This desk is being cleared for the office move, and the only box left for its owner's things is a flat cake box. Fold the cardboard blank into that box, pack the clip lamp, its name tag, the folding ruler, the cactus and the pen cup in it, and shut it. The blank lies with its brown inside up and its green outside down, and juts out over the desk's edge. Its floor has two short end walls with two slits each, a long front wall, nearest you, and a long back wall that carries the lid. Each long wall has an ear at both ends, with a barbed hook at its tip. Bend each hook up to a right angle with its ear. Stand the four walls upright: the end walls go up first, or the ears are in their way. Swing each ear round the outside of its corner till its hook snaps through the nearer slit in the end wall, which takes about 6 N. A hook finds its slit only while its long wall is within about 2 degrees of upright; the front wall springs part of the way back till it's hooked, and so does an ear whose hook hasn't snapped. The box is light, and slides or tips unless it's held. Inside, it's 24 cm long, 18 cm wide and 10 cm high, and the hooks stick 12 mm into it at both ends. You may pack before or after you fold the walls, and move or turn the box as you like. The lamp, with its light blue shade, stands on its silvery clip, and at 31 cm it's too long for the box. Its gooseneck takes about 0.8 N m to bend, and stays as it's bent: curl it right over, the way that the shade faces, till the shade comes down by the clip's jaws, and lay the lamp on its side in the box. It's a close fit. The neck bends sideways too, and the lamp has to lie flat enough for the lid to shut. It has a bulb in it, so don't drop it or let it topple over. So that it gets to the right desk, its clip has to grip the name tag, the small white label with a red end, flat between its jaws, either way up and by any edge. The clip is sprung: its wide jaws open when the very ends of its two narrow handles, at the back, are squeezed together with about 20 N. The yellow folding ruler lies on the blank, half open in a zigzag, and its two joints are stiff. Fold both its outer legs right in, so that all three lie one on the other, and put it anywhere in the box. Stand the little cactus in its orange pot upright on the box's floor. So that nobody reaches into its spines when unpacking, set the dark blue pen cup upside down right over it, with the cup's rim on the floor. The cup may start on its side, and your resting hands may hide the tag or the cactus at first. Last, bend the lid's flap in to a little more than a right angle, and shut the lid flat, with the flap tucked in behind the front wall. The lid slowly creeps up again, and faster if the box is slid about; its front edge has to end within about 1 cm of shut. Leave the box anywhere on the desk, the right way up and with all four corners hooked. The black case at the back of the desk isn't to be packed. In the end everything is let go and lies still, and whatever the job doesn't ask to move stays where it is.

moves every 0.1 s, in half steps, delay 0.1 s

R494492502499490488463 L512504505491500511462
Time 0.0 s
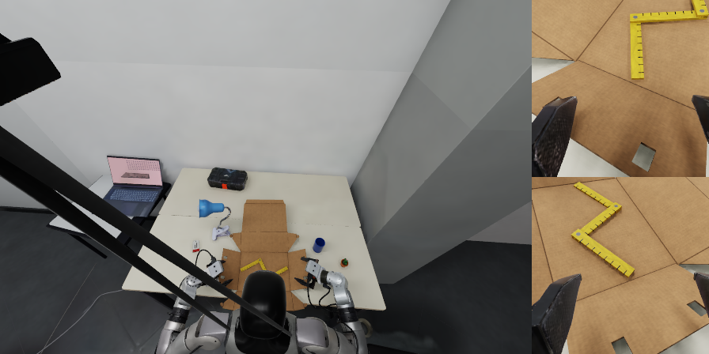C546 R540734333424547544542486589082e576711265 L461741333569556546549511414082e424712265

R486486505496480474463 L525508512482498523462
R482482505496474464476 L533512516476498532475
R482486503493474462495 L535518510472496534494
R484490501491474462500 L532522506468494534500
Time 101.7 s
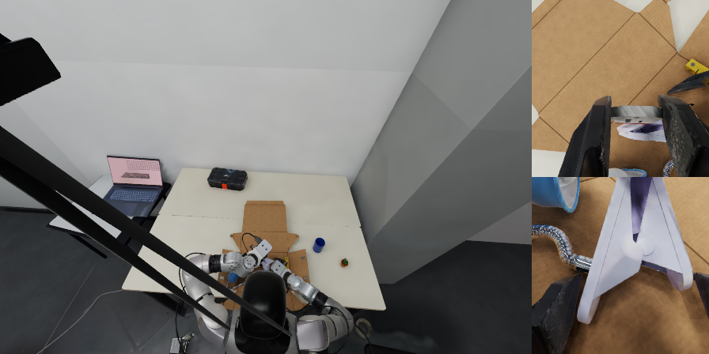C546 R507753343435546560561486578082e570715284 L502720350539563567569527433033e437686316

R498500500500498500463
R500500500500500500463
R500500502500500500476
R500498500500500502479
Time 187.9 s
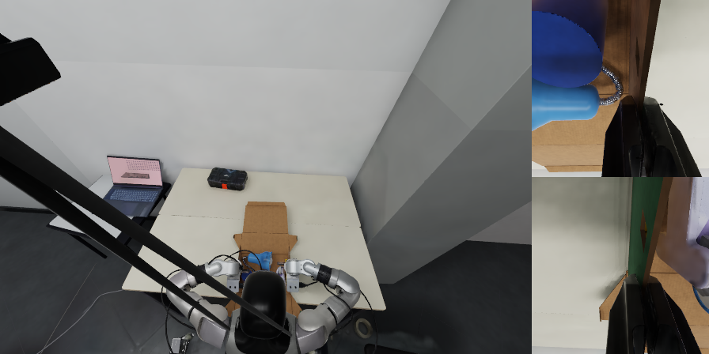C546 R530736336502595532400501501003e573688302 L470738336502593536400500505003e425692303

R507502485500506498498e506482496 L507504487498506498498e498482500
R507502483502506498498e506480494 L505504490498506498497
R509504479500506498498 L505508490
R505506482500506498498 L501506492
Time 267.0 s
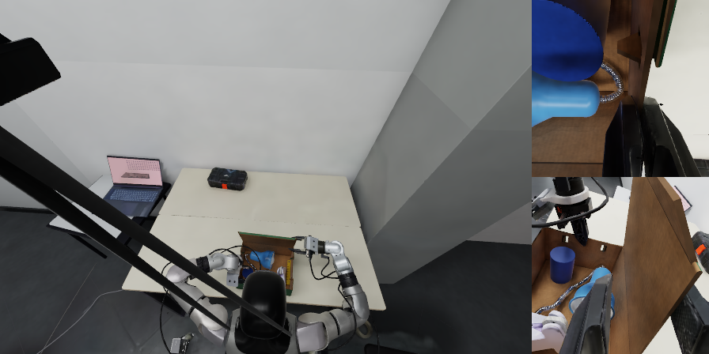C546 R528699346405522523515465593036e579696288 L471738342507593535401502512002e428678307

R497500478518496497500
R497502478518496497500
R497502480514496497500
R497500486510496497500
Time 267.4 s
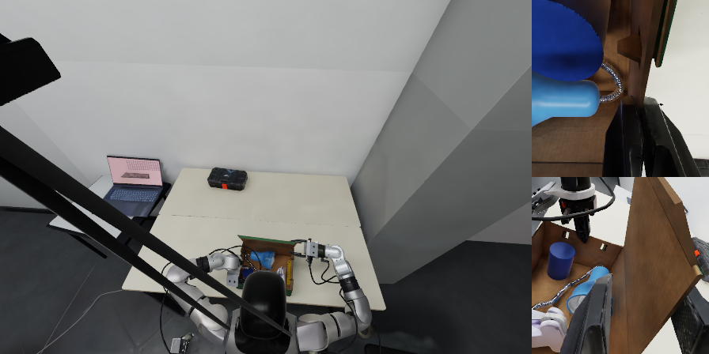C546 R527700343406522525514457589036e580697285 L471738342507593535401503513002e428678307

R499498490506496500500
R502498494
R502498496
hold
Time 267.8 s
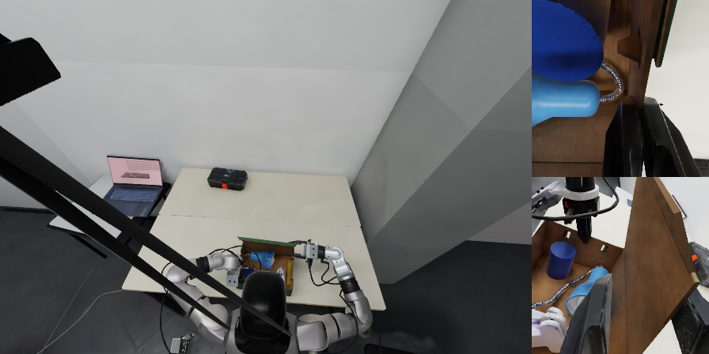C546 R527699342405521524512455588036e580697284 L471738342507593535401503513002e428678307

R502502496
hold
hold
R528492502
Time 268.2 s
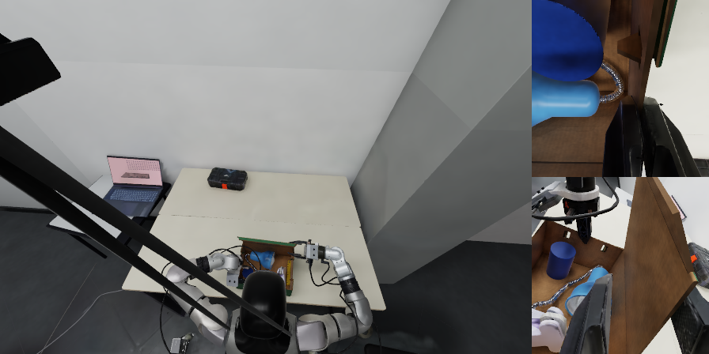C546 R527699342405521524512454588036e580697284 L471738342507593535401503513002e428678307

R555482506
R553480510
R540474505512504497500
R528474496524506492500
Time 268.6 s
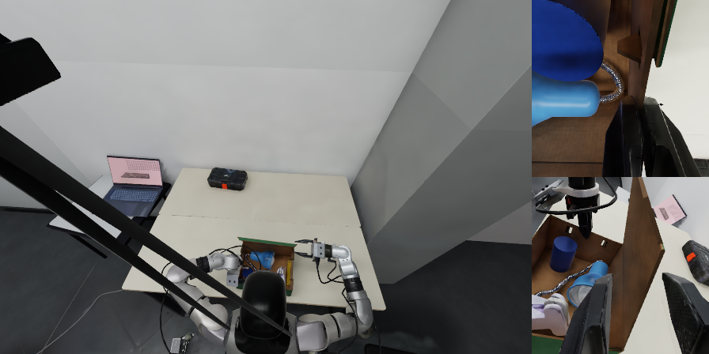C546 R534698343405522523511454588036e581696283 L471738342507593535401503513002e428678307

R519468487533508490500
R507464480537508489500
R497460478541508489500
R491460479543506489500
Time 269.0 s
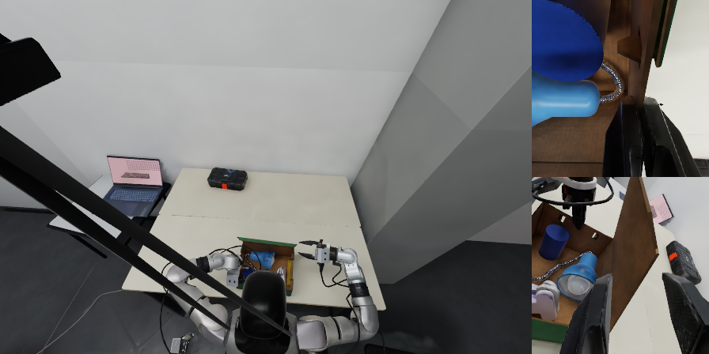C546 R537694340408523531511440579036e582693278 L471738342507593535401503513002e428678307

R489460481545506489500
R491462481543508487500
R495470488530506492500
R496480496518504495500
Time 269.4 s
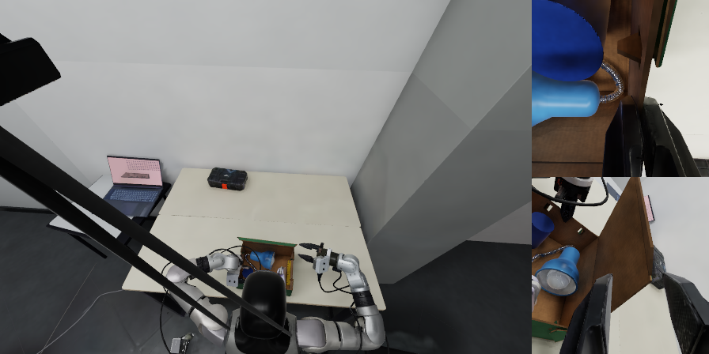C546 R536688335411522539508422562036e583691272 L471738342507593535401503513002e428678307

R500488504508502499500
R500496504
R502498504
R502500506
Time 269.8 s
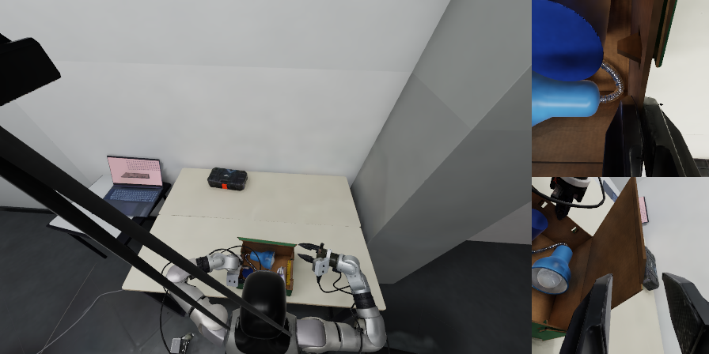C546 R535687335411521540508420559036e584691271 L471738342507593535401503513002e428678307

R502500504
R502500504
hold
hold
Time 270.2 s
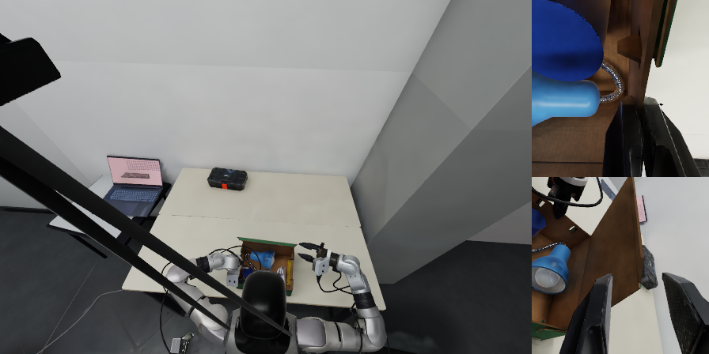C546 R536687336411521541509420559036e584691272 L471738342507593535401503513002e428678307

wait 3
R484502507498500500500
R473504514494500500500
R467506516494500500500
R479510511494500500500
R485510509494500500500
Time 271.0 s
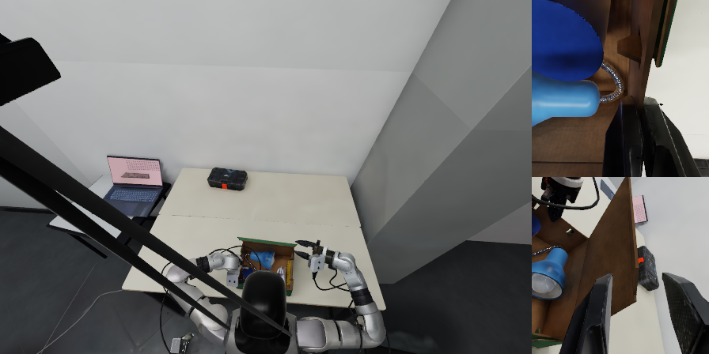C546 R531686338411521541509421560036e583690274 L471738342507593535401503513002e428678307

R484508507
R482506507
R482506507496500500500
R484506507
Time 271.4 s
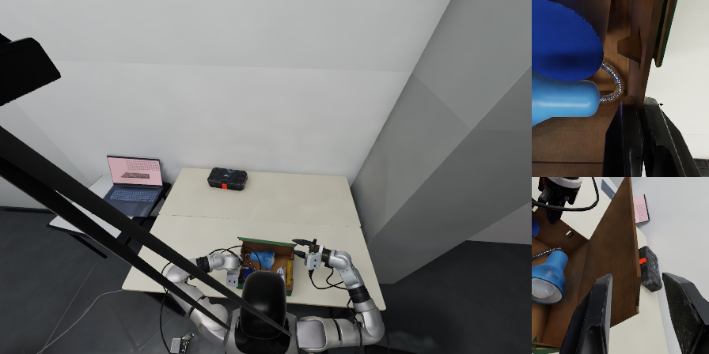C546 R529687340411521540509422562036e583690276 L471738342507593535401503513002e428678307

R484506507496500500500
R486506505
R490504503
R496502500
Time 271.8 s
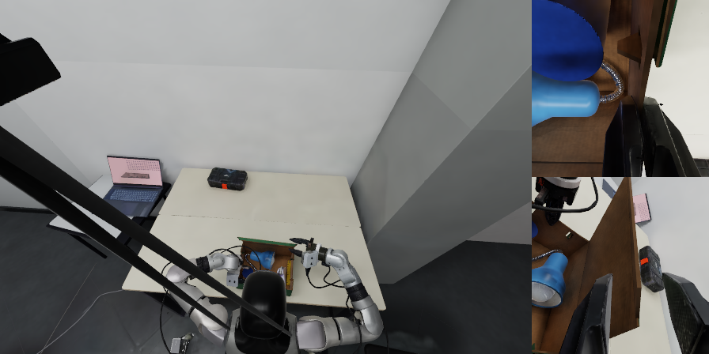C546 R527688341411522540509423563036e583690278 L471738342507593535401503513002e428678307

hold
hold
hold
R498500500500500500464
R498500500500500500464
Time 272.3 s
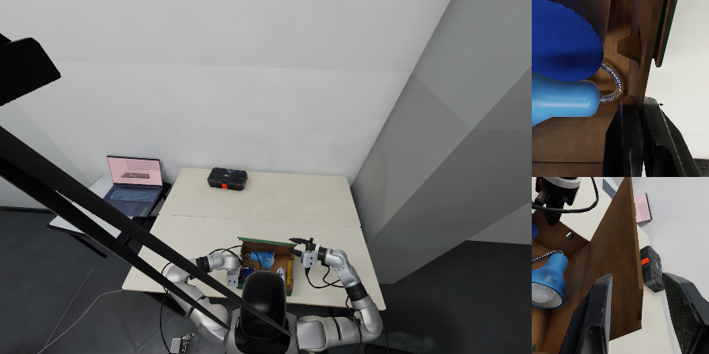C546 R527688341411522540509423563029e583690278 L471738342507593535401503513002e428678307

R498500500500500500478
hold
hold
hold
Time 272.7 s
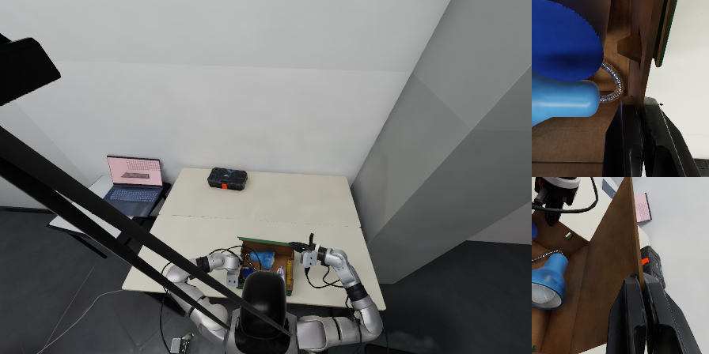C546 R526688341411522540510423563003e583690278 L471738342507593535401503513002e428678307

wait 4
R500502496516500497498
R500504494532500496498
R499506492544502493498
R500506494546502493498
R500506494546502493498
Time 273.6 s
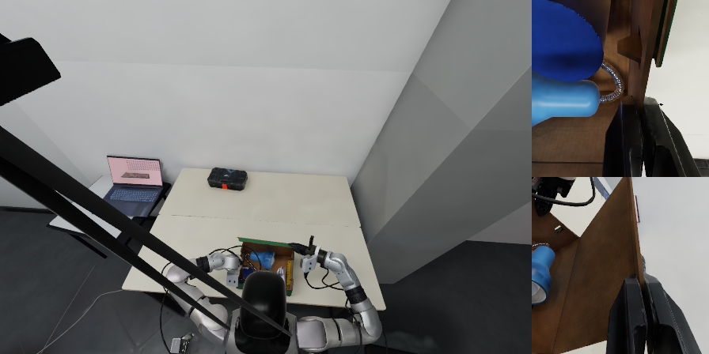C546 R526688340412515545508411545003e583694276 L471738342507593536401503513002e428678307

R500508494546502493498
R500508494546502493498
R500508494546502493498
R500510494546502493498
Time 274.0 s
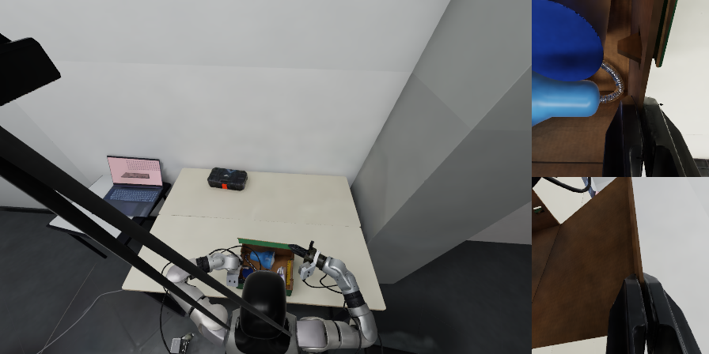C546 R526689340413505550505402519003e581701274 L471738342507593536401503513002e428678307

R499510492546500493498
R499512492546500493498
R500512494546498493498
R500512494546498493498
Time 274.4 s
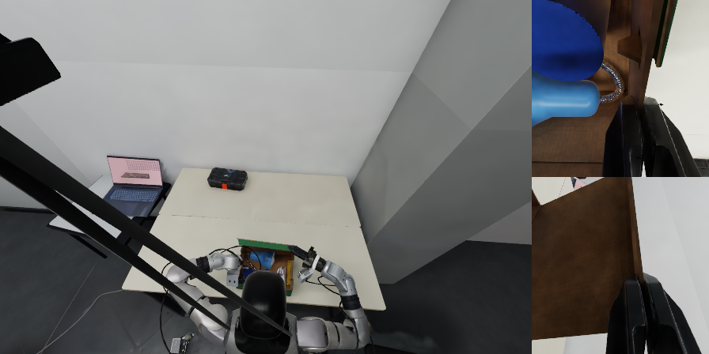C546 R526689339414495550502400494003e578708274 L471738342507593536401503513002e428678307

R500512496544498493498
R500512494544500493498
R500514494544500493498
R498514496544498493498
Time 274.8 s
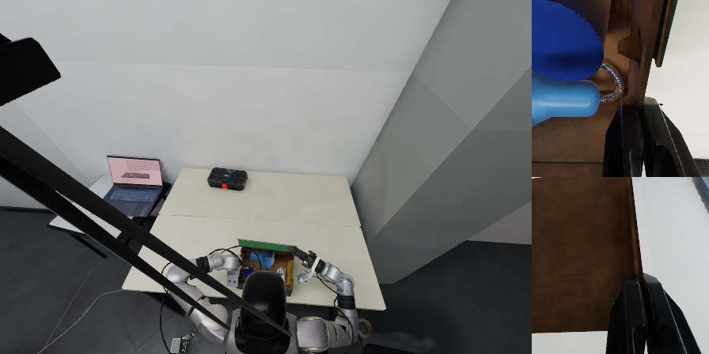C546 R526690339413485548498406466003e572715277 L471738342507593536401503513002e428678307

R498514496544498493498
R498514496544498493498
R498514496542498493498
R498514498541498491498e482512507
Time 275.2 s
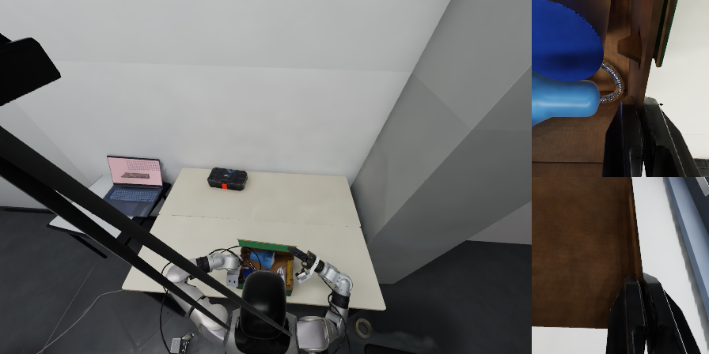C546 R526690339413473541495421438003e565721281 L471738342507593536401503513002e428678307

R496514498541498491498e500502494
R496514498528498492498
R496510500514498495498
R496504502
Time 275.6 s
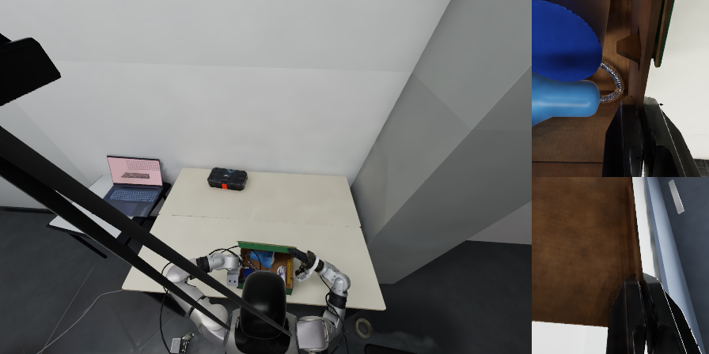C546 R526691338412469535495433426003e563722281 L471738342507593536401503512002e428678307

hold
hold
hold
L500500498500500500520
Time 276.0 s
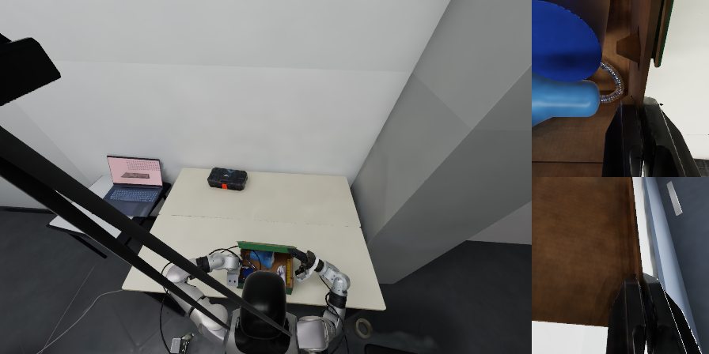C546 R526692338411469534495434425003e563722281 L471738342507593536401503511002e428678307

L500500498500502500520
L502496504502500500515
L503490510
L503490510
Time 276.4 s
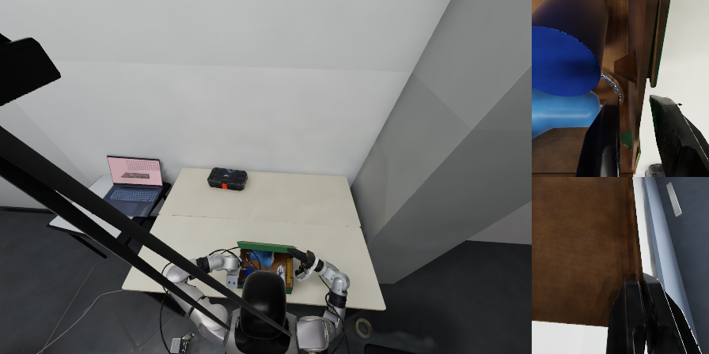C546 R526692338411469534494434425003e563722281 L471740340506594533401502513021e428678307

L503490510
L501492508
L500470504
L500446502
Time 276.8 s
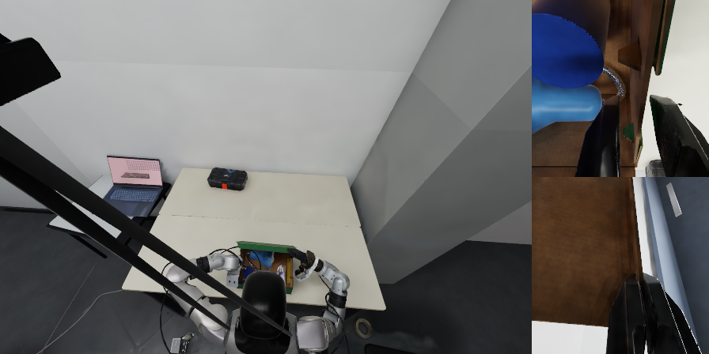C546 R525692338411469534494434425003e563722281 L471737342506593536401502512021e428677306

L486434495
L469436490
Re511494491 L447446488
Re513492489 L439456488
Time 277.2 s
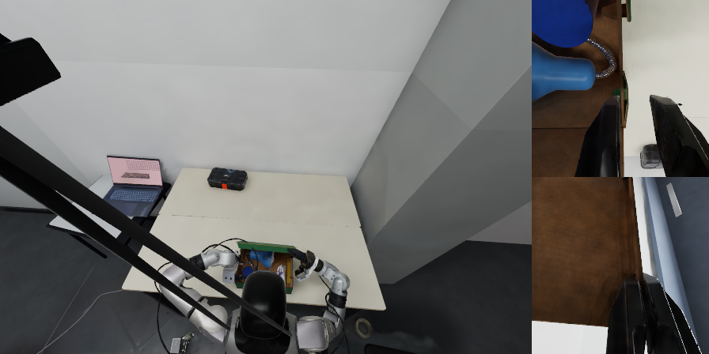C546 R525692338411469534494434425003e564722281 L466725342505593537401501511021e425672301

L439466488494502498500
R499512486510498495498 L453454489498504498478
R498522472519494489498 L461440491500504498478
R496522470521494487498 L475448492500504498490
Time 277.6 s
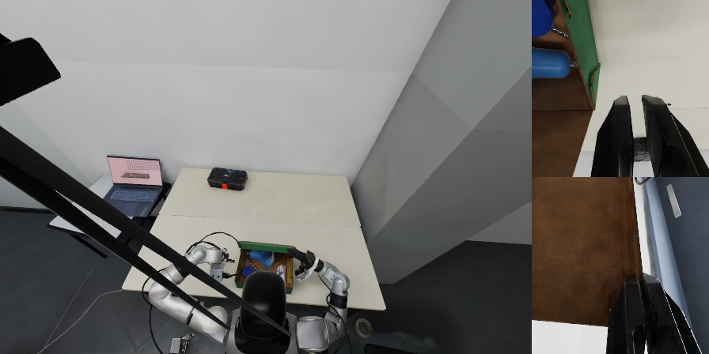C546 R526692337411469533493437423003e565721280 L457718341505593537401501512005e423670294

R494522468521492485498e528482470 L491446493500502498500
R494526466521490485498e532478466 L504436494502502498500
R492526464521488485498 L510430495
R492528468521490487498 L512434495502502496500
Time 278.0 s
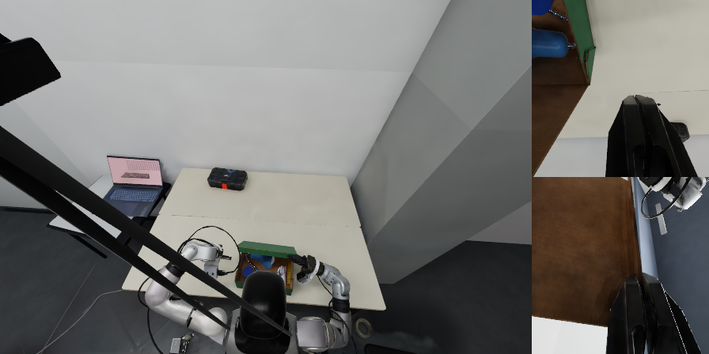C546 R525695332408472526491449415003e569719275 L454707341506591541401501513000e422668292

R492530468519492487498 L512442495502502496500
R494528470517494489498e518484475 L510448497
R494524474513494491498e520480477 L508458497500502498500
R497520480510494493498 L508468497
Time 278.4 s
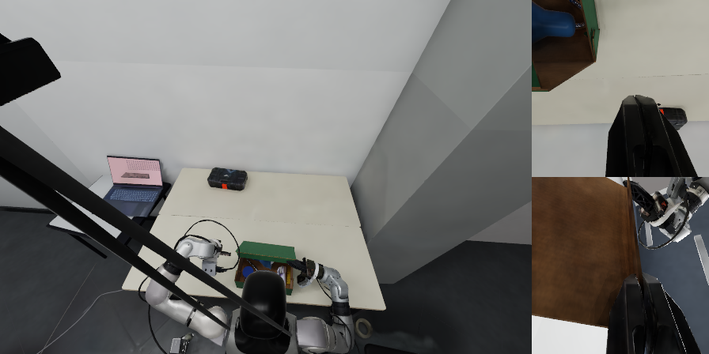C546 R525699328405475521490460409003e570718271 L456696341507590544401501513000e423666293

R497520482510494493498 L504484498
R497522480510496493498 L504498498
R498524478509496491498 L502504498
R499522480508496493498 L502504498
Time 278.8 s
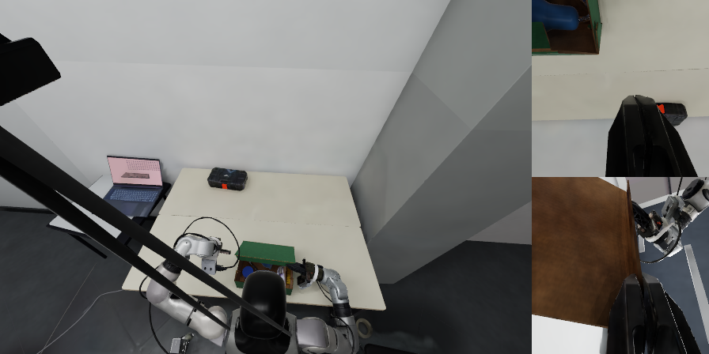C546 R524701326405476518490468406003e573716269 L456692341507589544401501513000e424664293

R499522480508494493498 L502504498
R499522482508496493498 L502504498e504488494
R499520482508496493498 L500504500e503486492
R499516486504496496498 L498508500
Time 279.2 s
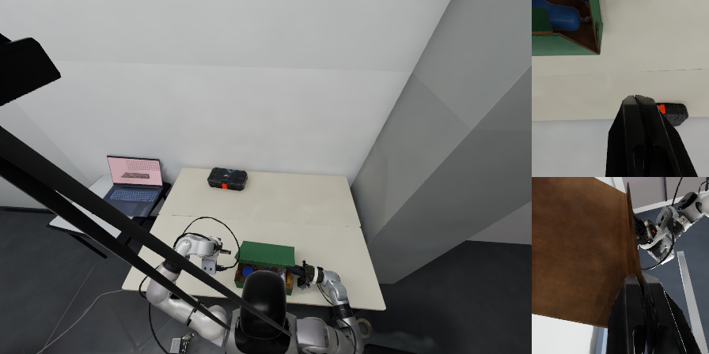C546 R524703324404478517489474404003e574714268 L457692340508589544401502514000e424664293

R501512490 L494514500
R501510492
R501508492 L502496502
R501508492496496496498 L502496500
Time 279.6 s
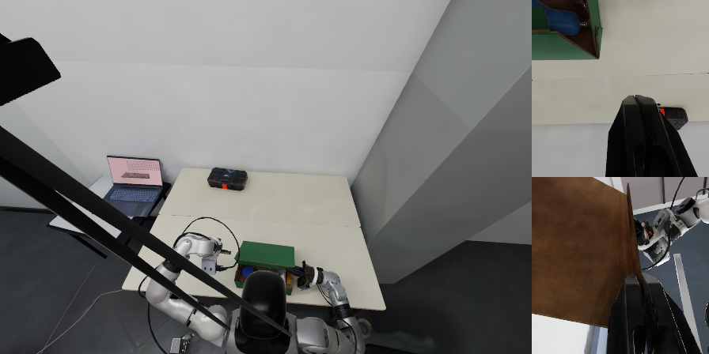C546 R523704323404478516489476404003e575713267 L456693340507590542401502513000e425663293

R501508492
R502506494
R500504496
R500502496
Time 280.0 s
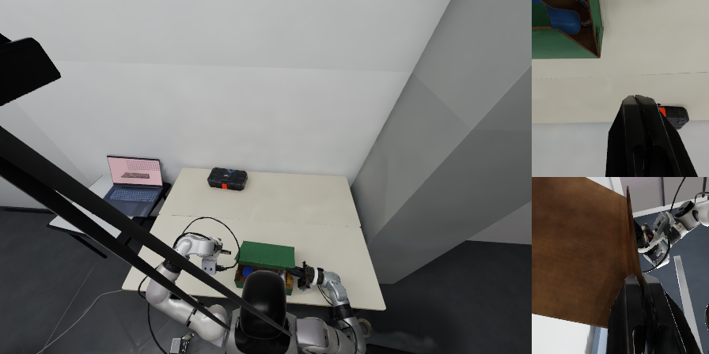C546 R524704323403480516490475404003e575712267 L457693340508590542401502514000e425663293

R500502496
hold
hold
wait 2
R500500498500500502514 L522506497
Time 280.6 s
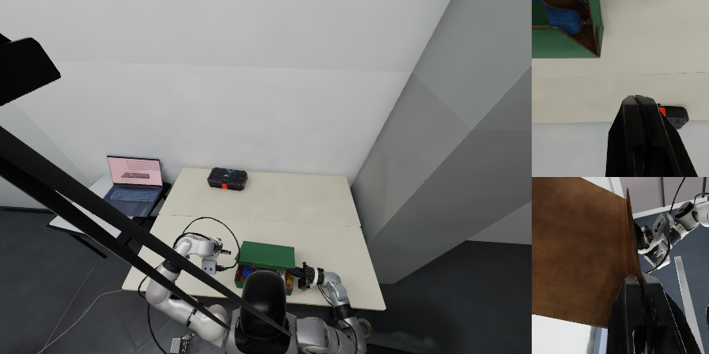C546 R524705323403480515490475404003e575712267 L457693340508590542401502514000e425663293

R500500498500500502512 L546510495
R500498502502502502509 L564514492
R500494506e514478505 L568514491
R520498501e520468503 L568514491
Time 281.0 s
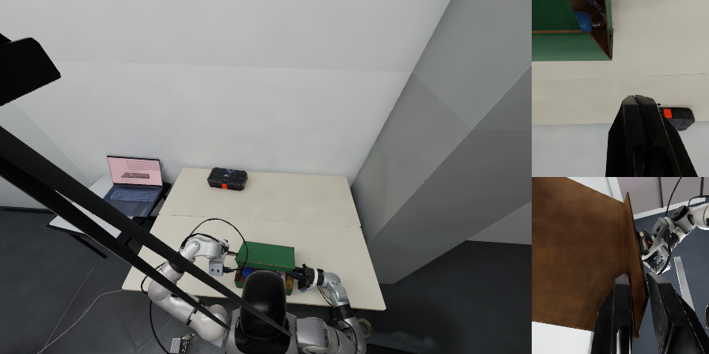C546 R523706322403481513492474404014e576711267 L465695339508590542401502514000e427661296

R542504499 L568514491500500498500
R558504500 L566512492
R564504502500504502500 L566512492
R569496513500518500500e517462491 L566512492500500500500
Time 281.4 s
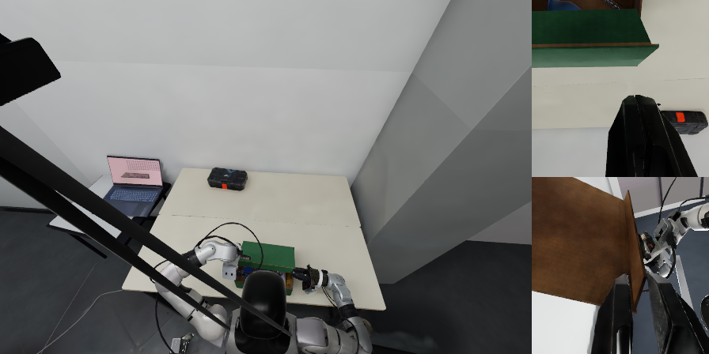C546 R530707321403480514491474404014e578707266 L476698337508591541401502515000e431659300

R570492523498532498500e519456481 L566512492e544472525
R570484531498540500500 L564512494e548470523
R573480539498546502500 L560514494
R575474537502544498500 L538514495
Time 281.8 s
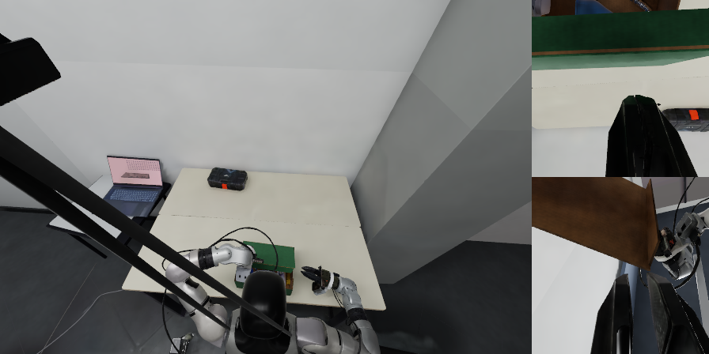C546 R542706325408481534473471408014e581701263 L489700336507590542401500516000e438655305

R568476531502538498500 L518504499
R558478526504532498500
R537484519504520498500e506480496
R533486514502516498500e506480498
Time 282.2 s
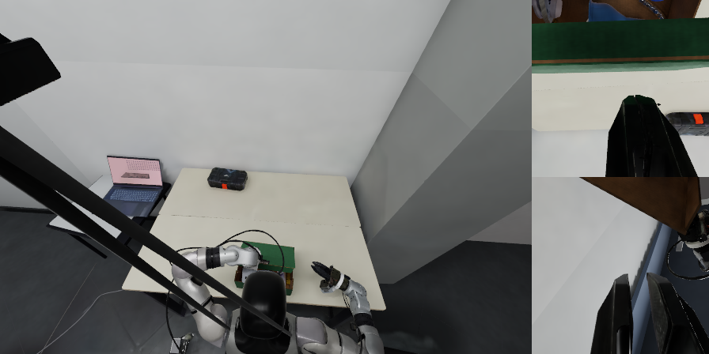C546 R551704328414482548458471414014e581698260 L491701335508590542401501516000e442653307

R531488512502516498500
R533492512500518500500 Le501488490
R529488512502514498500 Le501488490
R527490512502512498500
